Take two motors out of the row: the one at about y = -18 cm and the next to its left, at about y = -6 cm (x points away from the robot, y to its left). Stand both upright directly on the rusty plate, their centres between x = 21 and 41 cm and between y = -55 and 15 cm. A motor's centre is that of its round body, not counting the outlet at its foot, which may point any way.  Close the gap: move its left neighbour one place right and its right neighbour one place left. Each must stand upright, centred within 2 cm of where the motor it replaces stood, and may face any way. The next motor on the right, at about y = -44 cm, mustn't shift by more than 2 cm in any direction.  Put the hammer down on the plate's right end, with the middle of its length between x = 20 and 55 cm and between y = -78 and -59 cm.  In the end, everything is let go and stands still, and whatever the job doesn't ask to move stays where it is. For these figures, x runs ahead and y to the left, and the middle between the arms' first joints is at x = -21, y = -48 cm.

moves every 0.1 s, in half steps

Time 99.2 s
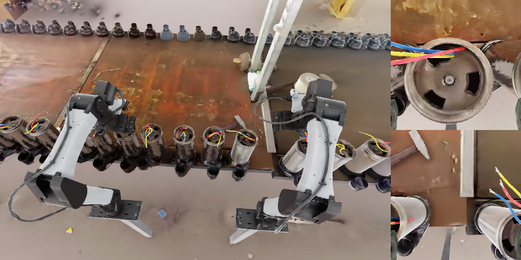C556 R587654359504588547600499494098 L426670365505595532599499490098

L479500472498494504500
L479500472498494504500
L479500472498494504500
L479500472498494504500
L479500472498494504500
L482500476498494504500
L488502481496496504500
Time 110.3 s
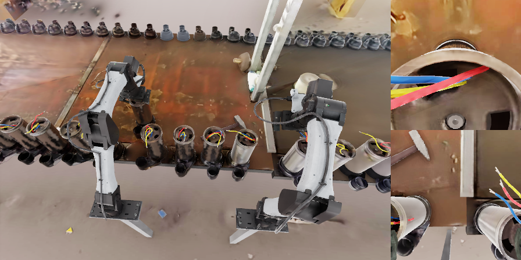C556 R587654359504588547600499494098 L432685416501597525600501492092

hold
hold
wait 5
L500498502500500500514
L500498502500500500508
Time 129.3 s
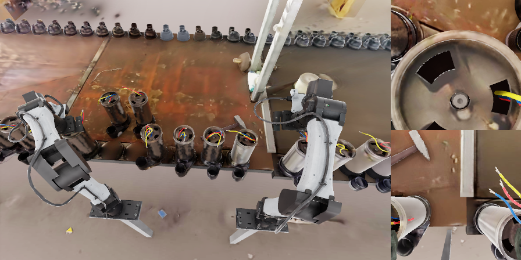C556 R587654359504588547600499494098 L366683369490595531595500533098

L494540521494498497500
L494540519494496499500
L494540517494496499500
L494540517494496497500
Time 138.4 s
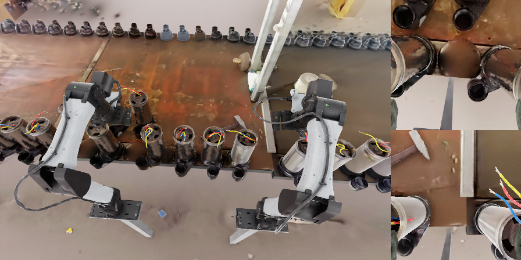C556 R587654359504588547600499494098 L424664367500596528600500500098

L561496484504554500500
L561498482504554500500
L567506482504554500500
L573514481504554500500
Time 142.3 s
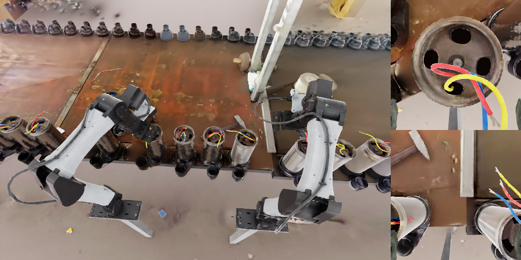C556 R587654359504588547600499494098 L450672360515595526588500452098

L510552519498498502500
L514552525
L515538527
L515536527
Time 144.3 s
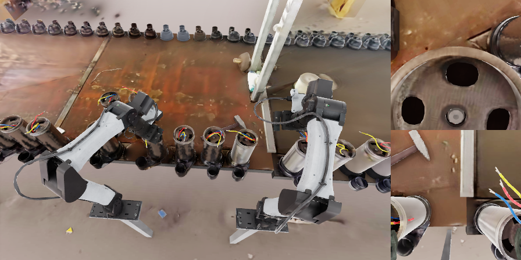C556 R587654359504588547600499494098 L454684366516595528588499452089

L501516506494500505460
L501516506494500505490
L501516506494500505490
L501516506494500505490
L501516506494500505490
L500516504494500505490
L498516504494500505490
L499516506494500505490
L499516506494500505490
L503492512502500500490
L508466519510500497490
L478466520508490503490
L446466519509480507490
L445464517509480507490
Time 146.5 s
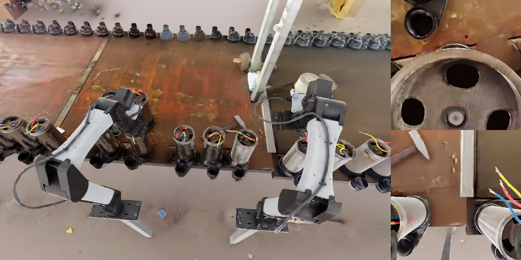C556 R587654359504588547600499494098 L435684370507596527597499477089

L427454495517480514490
L429450495517482514490
L431448496517482514490
L433446496517484514490
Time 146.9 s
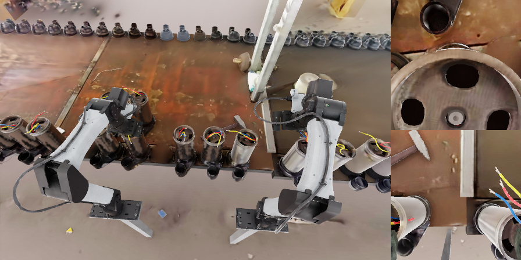C556 R587654359504588547600499494098 L430684370505596527599499484089

L435448496517484514490
L443448497519488514490
L447444497519488514490
L447448497519488514490
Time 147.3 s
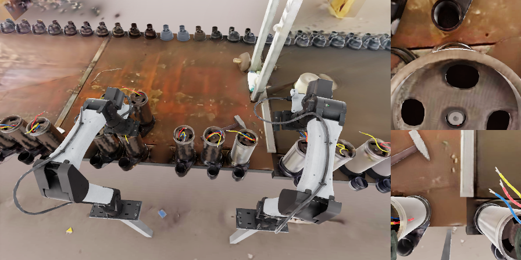C556 R587654359504588547600499494098 L427684370504596527599499487089

L446444499519488514490
L446442499519488514490
L452446499519490514490
L458442500522492516490
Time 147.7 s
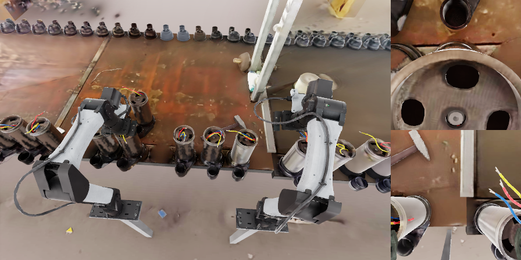C556 R587654359504588547600499494098 L424684370503596527600499491089

L464442499522494516490
L464440501522494516490
L464440501522494516490
L464438501522494516490
L500500500500500500490
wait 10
L498498500500500500514
L498498500500500500510
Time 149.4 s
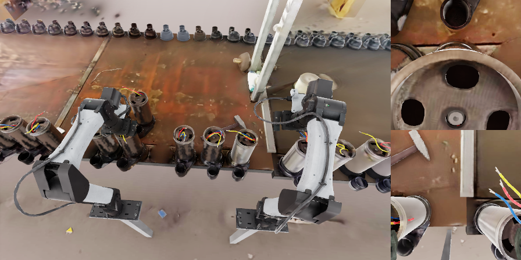C556 R587654359504588547600499494098 L424684370503596527600500491093

L498498500500500500509
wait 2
L504498500
L503474494
L505452487502502498500
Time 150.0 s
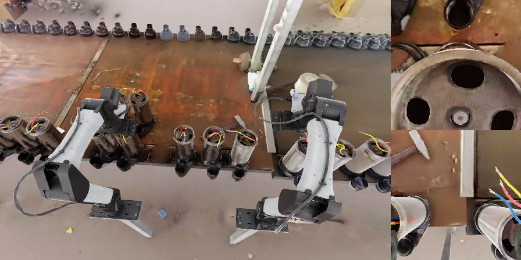C556 R587654359504588547600499494098 L423683370502596527600500492098

L504414476504502498500
L502392460504502498500
L478384460510500497500
L454386462516500495500
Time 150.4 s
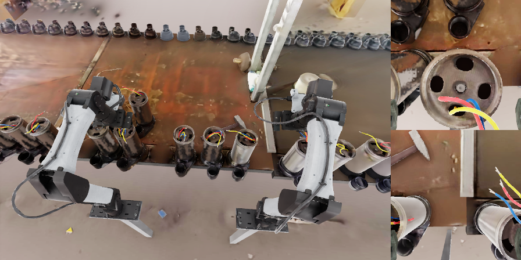C556 R587654359504588547600499494098 L421666369502594535600501493098

L435408474520502496500
L437426488522506496500
L459448494520512496500
L478460500518516496500
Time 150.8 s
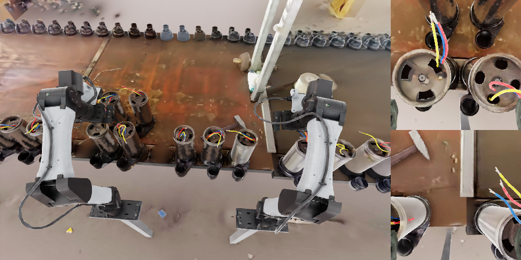C556 R587654359504588547600499494098 L408656368498590544600502499098

L502470500512516497500
L514474501512514495500
L518476500510512495500
L516482498508510495500
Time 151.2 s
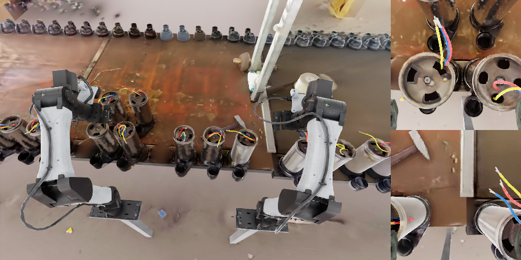C556 R587654359504588547600499494098 L406655368500589546600503495098

L516482498508508495500
L514482499508506495500
L514482499508506495500
L514482499507506493500
L514482499507506493500
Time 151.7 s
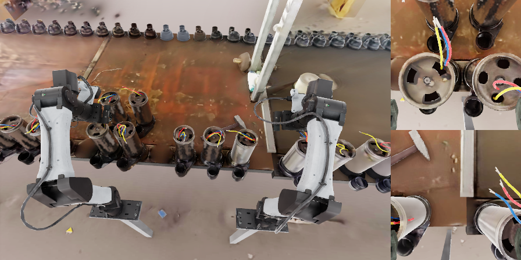C556 R587654359504588547600499494098 L406655368500589546600503495098

L514482499508506495500
L516482498508506495500
L516482498508506495500
L516482498508506495500
L516482498508506495500
L516482498508506495500
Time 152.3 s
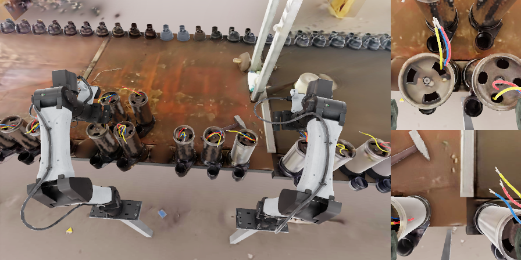C556 R587654359504588547600499494098 L407654368501589546600502495098

L514484499508506495500
L510488499506504497500
L506494499
L504498502
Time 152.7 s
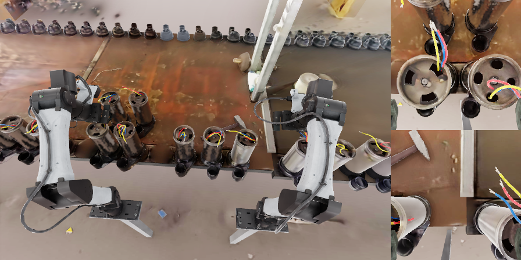C556 R587654359504588547600499494098 L408653368502587549600501493098

hold
hold
hold
hold
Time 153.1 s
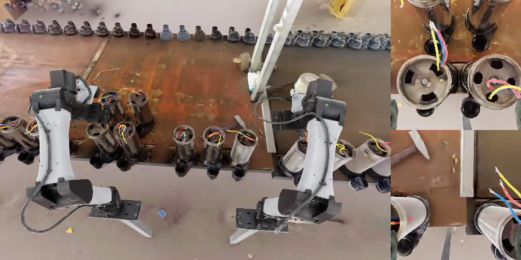C556 R587654359504588547600499494098 L408653368502587549600501493098

hold
hold
hold
hold
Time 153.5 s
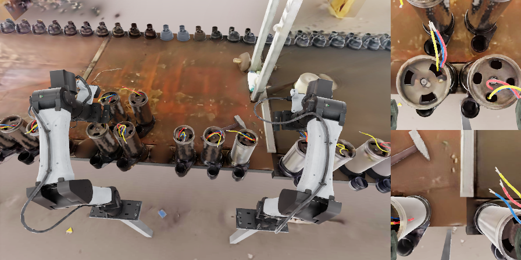C556 R587654359504588547600499494098 L408653368503587549600501493098

hold
hold
hold
hold
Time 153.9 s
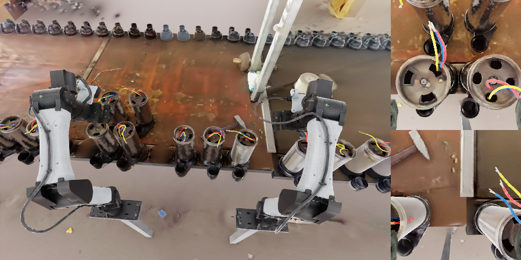C556 R587654359504588547600499494098 L408653368503587549600501493098

done
